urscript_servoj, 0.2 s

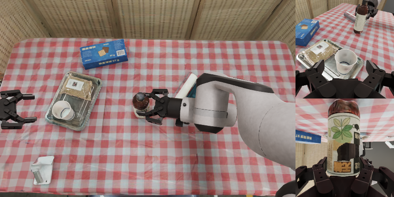R joints -21 30 28 -130 90 122 -21, 508 20 118, 14 95 -27, -99 15 1, 61. L joints 38 20 5 -126 -56 101 96, 450 410 149, 30 -82 -50, -91 -40 11, 85. Camera 253 -19 860, 35 2 -94, 8 -100 1
servoj([-0.3611, 0.5312, 0.4969, -2.2641, 1.5795, 2.1334, -0.3748]) # right
rq_move(72) # right
servoj([0.6616, 0.3428, 0.0893, -2.2007, -0.9851, 1.7703, 1.6826]) # left
rq_move(1) # left

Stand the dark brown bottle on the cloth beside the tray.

servoj([-0.3560, 0.5477, 0.4931, -2.2528, 1.5726, 2.1363, -0.3834]) # right
rq_move(191) # right
rq_move(0) # left
